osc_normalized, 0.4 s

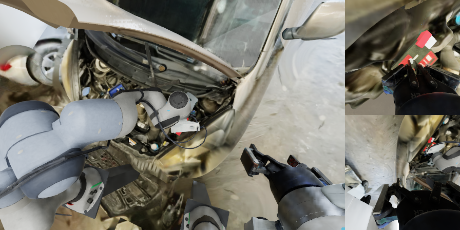R 345 -362 1204, 48 2 -88, 3 100 3, 88. L 462 -85 738, 0 0 -100, -34 94 0, 15. Camera 305 -181 1631, 17 18 -97, 26 -96 -13

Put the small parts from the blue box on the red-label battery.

[0.000, 0.000, 0.000, 0.000, 0.000, 0.000, -0.99, -0.001, -0.001, 0.003, 0.000, 0.000, 0.000, 0.40]
